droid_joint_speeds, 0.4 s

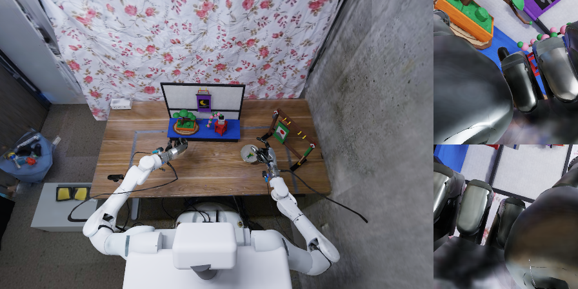R joints -85 -61 -3 -115 56 16 -17, 534 -256 252, 55 80 25, -81 43 39, 81, tips -8 -126 242, -9 -224 241, 9 -149 145, 31 -152 139, 49 -153 126. L joints 47 60 21 -118 138 -24 21, 605 186 193, 95 15 -26, 15 -99 -3, 67, tips -41 134 229, -40 214 227, -17 159 128, 3 162 122, 21 171 111. Camera -80 -21 1379, 48 -2 -88, -2 -100 1

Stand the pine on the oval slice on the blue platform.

done
